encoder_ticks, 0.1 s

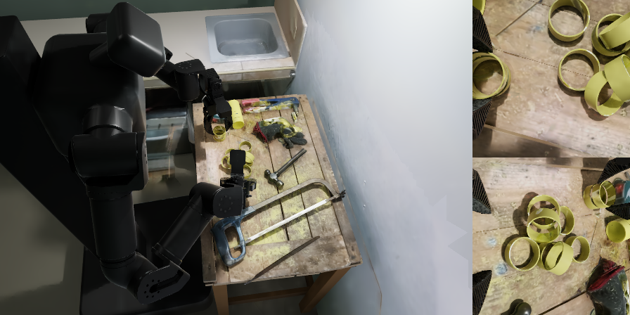R joints 3 -37 29 -130 9 48 51, 312 -53 59, 16 63 -76, 97 -24 1, 63. L joints -3 46 -41 -133 -53 67 -86, 282 200 38, 5 -15 -99, -98 -20 -2, 51. Camera 185 -662 1086, 11 57 -82, 98 -19 0
2083,1626,2382,571,2148,2594,2629,63,2018,2572,1587,532,1449,2816,1070,51

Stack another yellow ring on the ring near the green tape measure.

2031,1680,2426,636,2166,2590,2613,63,2011,2581,1577,532,1478,2823,1096,41
